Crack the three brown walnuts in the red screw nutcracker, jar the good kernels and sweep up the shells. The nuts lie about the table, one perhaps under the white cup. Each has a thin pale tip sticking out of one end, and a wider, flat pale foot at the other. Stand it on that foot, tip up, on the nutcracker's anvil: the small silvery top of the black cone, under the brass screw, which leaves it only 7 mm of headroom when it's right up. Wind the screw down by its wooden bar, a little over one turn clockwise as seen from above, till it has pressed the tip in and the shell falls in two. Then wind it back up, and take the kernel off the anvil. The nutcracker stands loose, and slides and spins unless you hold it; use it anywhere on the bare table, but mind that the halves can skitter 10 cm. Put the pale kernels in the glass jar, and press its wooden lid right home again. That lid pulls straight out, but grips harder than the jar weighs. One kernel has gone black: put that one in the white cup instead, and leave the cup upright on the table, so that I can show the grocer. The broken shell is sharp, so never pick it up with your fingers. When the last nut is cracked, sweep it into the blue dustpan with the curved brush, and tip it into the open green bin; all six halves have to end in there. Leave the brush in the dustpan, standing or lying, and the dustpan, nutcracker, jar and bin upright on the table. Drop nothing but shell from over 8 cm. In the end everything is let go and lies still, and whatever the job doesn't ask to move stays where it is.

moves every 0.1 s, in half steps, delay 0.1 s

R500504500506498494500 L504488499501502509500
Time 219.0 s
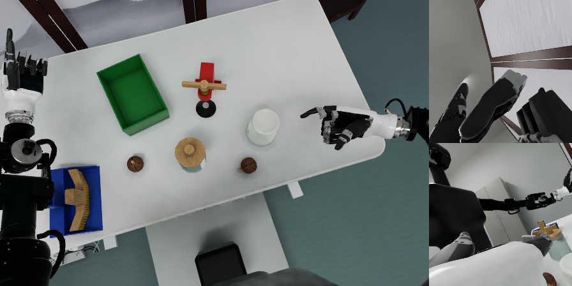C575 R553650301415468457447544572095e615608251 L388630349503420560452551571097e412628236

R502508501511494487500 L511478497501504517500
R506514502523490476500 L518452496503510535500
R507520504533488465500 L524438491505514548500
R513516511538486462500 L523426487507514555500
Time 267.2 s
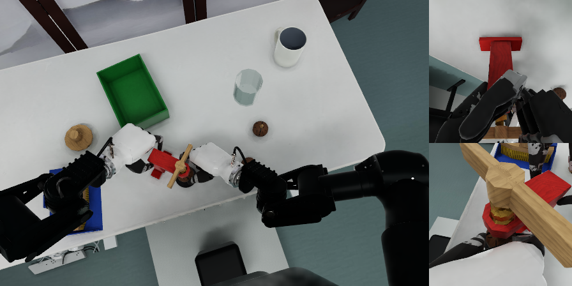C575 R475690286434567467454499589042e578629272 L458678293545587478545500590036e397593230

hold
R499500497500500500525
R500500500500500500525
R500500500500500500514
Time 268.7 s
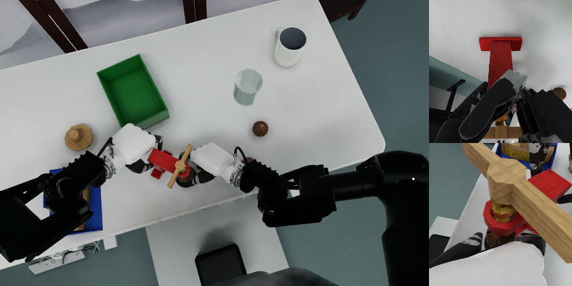C575 R478690287434567467454499589056e580627272 L458678293545587478545500590036e397593230

R551480536496498492505
R522430547494492479513
R496394549489488465512
R472362552493484464516
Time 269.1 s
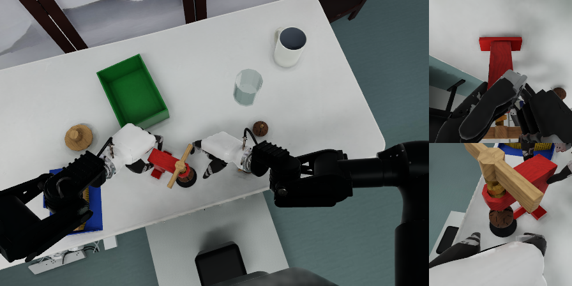C575 R484683292444572458452513587065e583618275 L458678293545587478545500590036e397593230

R470366551495484465512
R471386522494484468514e423374529
R477406492495486471511e421358509
R486434461501488479511
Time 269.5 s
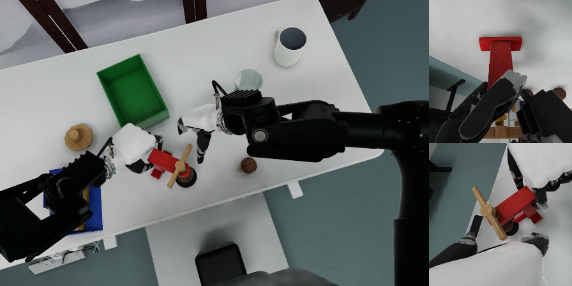C575 R481662296469578446450535579082e570596283 L458678293545587478545500590036e397593230

R489460437503490486508
R500488443499494489507e468430483
R496486467502496494505
R494490485
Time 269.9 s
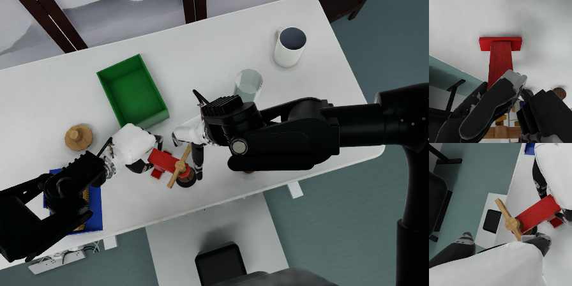C575 R480656286481580444450542576090e561578281 L458678293545587478545500590036e397593230

R496496494
hold
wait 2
R498526499
R497556501
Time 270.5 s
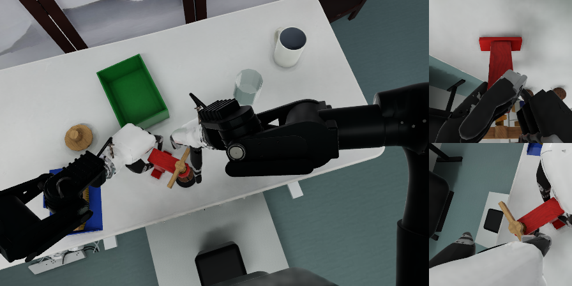C575 R479656285481581444450541576090e561577281 L458678293545587478545500590036e397593230

R528544497
R553514494e533470490
R559502486e537454483
R548492476
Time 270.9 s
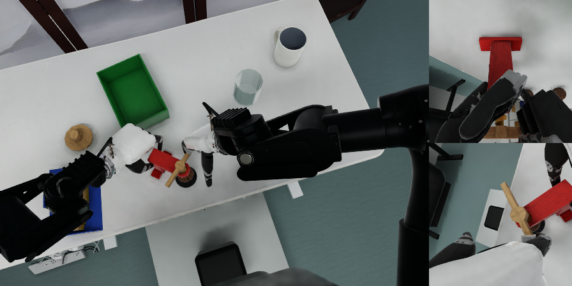C575 R486663284482580443450542576090e563577281 L458678293545587478545500590036e397593230

R538498456
R529502446e507468485
R505502441e477464486
R484496440
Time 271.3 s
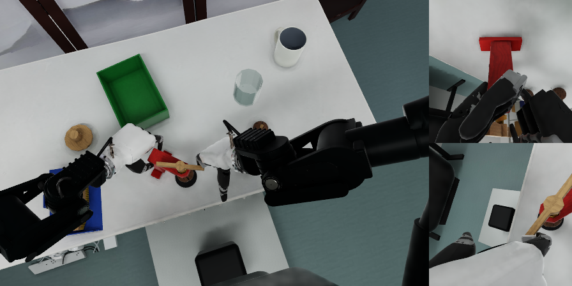C575 R493663273480580444451542576090e565571278 L458678293544587478545500590036e397593230

R467502447
R455506453
R444506473e421480484
R439506488e421476478
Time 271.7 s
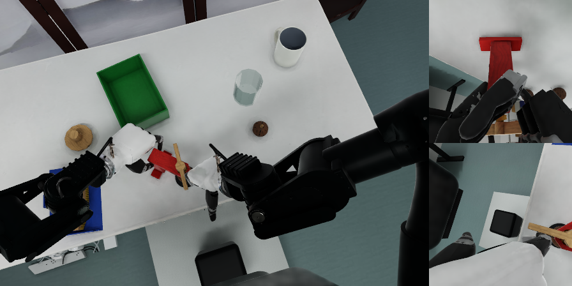C575 R486664265481580443451542576090e556570277 L458678293544587478545500590036e397593230

R436500514504496501500
R442504527
R458506543e464498488
R470504553e472496489
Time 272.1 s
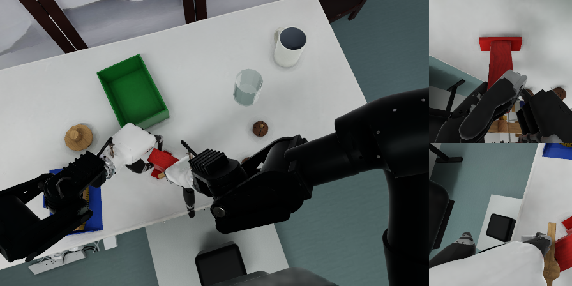C575 R475664268481580443450542576090e545568275 L458678293544587478545500590036e397593230

R492500563
R506500565
R528502560
R544504553
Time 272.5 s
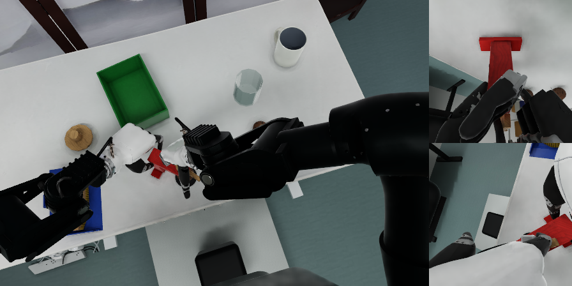C575 R473665279482580443449542575090e544568275 L458678293545587478545500590036e397593230

R558504534
R566504518
R565504494
R562502479
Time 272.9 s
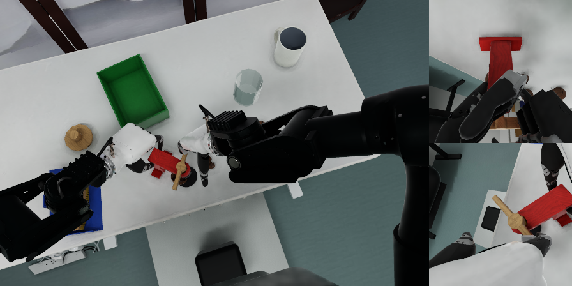C575 R486666284481580444449541576090e553567276 L458678293545587478545499589036e397593231

R537500485
R514500496
R504502499
hold
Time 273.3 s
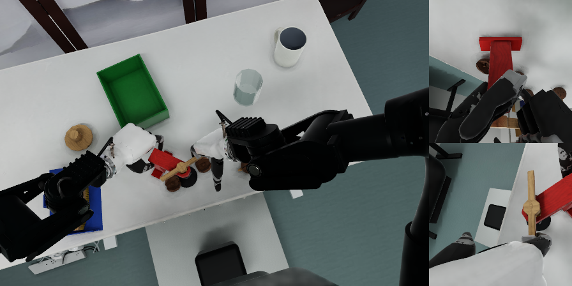C575 R490666282481580444450541576091e558566276 L458678293545587478545499589036e397593231

hold
hold
hold
hold
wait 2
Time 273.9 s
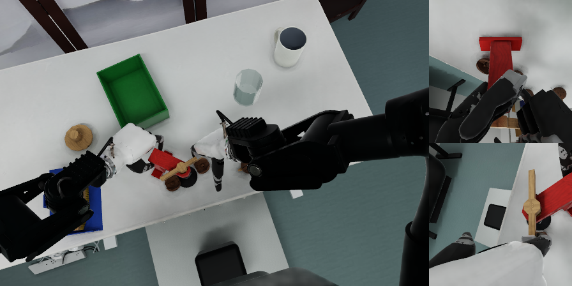C575 R490666282481580444450541576091e557566276 L458678293545587478545499589036e397593231

R481500513
R459500526
R441500518
R436500502
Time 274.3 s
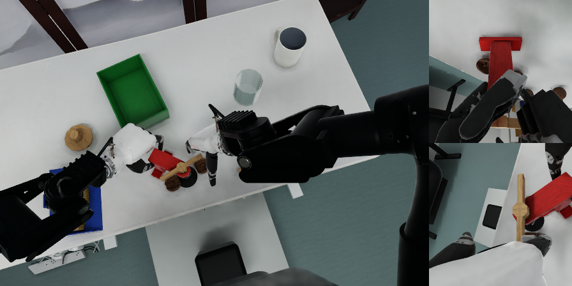C575 R486666285481581444450541576091e554567276 L458678293545587478545499589036e397593231

R439502480
R444502464
R460500451
R470498446
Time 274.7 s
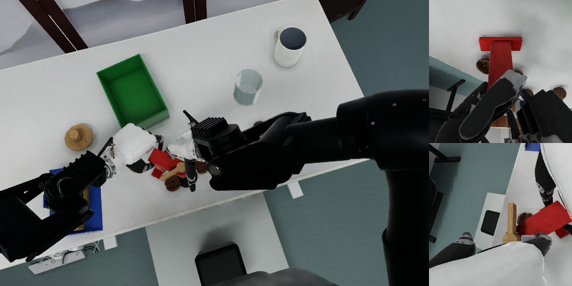C575 R474666280481580444450542576091e545569275 L458678293545587478545499589036e397593231

R491498440
R506498439
R526496448e498470482
R538494456e506466481
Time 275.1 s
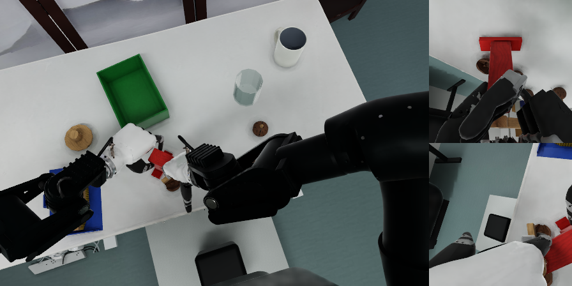C575 R475666269481580443450542576091e543567273 L458678293545587478545499589036e397593231

R546490475
R553492488
R554492510
R551492525
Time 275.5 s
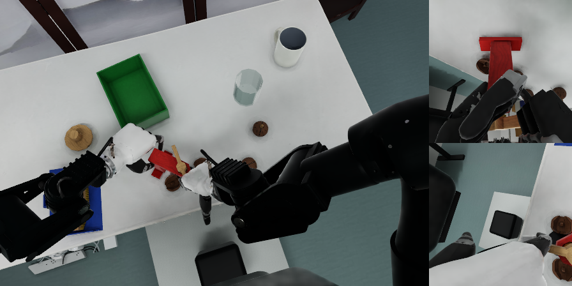C575 R487666264482580443449542575091e548562272 L458678293545587478545499589036e397593231

R538490542e539484496
R529490552e535488497
R507490561
R493492565
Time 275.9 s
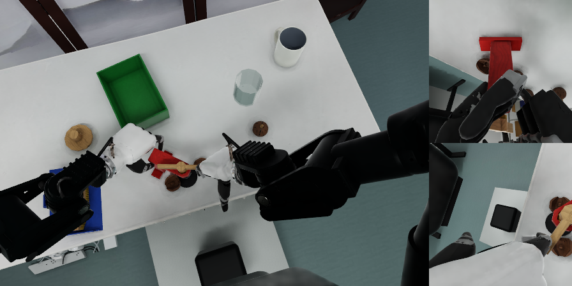C575 R494665274482580443450542575091e555560272 L458678293545587478545499589036e397593231

R473494561
R461494554
R448496535
R439496519
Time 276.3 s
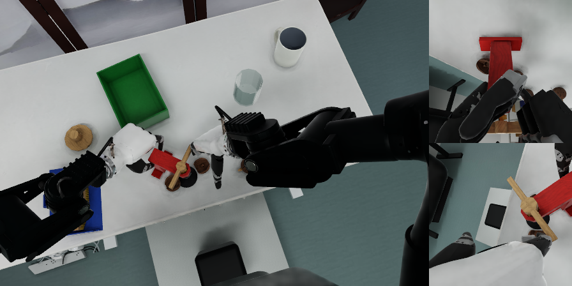C575 R487664285481580444450542576091e552562273 L458678293545587478545499589036e397593231

R437498500
R437498485
R446498465
R455498453e470506494
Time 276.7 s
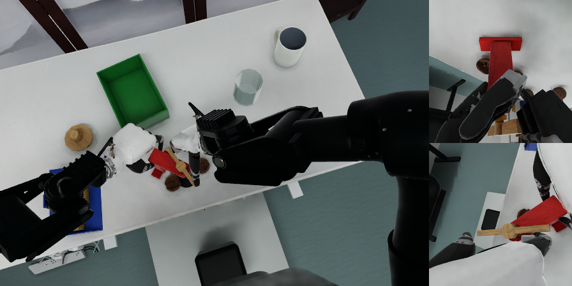C575 R476663282481580444450542576091e545564272 L458678293545587478545499589036e397593231

R473496442e481500494
R489498437
R510496440
R523494444
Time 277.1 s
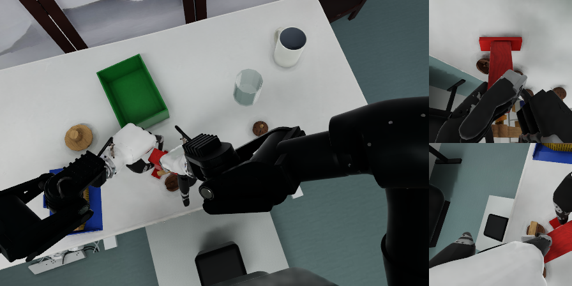C575 R474663270481580444450542576091e542563271 L458678293545587478545499589036e397593231

R513472473
R494452500
R487456513e504468476
R490468509e498472476
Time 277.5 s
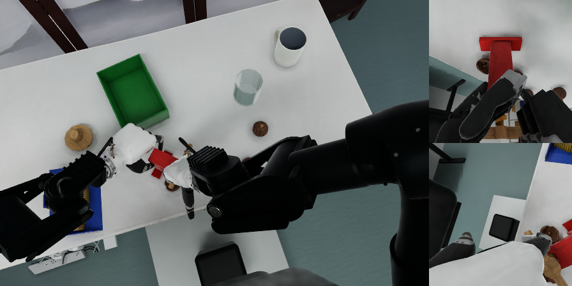C575 R475657267481580443450543576091e544559268 L458678293545587478545499589036e397593231

R492482504
R493492502
R494496500
R496496501
